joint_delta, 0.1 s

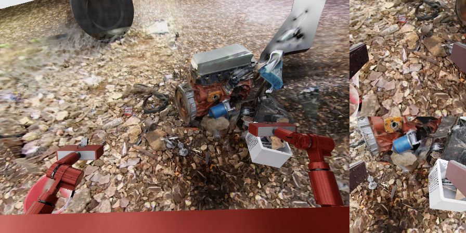R joints 111 -77 -85 -78 17 53 -9, 602 -411 691, 74 0 -67, 0 -100 0, 94. L joints -79 -88 104 -100 18 44 -21, 543 411 633, 73 3 -68, 0 -100 -4, 94. Torso joints 600. Base. Camera 114 -1 1375, 62 0 -78, -2 -100 -2

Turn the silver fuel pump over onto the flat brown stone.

R500500500500500500500499 B508505498
